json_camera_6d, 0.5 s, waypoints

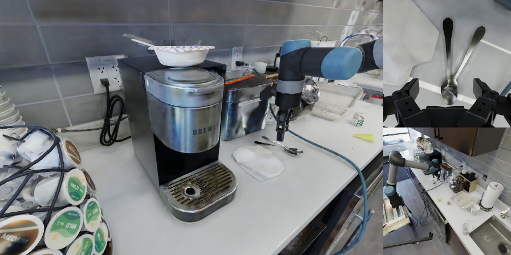R 325 21 662, 8 90 43, 56 -40 73, 76. Camera 411, 0 -87 -48
{"arm": {"position": [0.325, 0.021, 0.662], "rotation": [-0.825, -0.182, 0.534, 0.559, -0.398, 0.728], "gripper": 0.076}}

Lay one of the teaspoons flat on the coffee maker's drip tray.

{"arm": {"position": [0.304, 0.041, 0.695], "rotation": [-0.833, -0.232, 0.502, 0.552, -0.404, 0.730], "gripper": 0.026}}
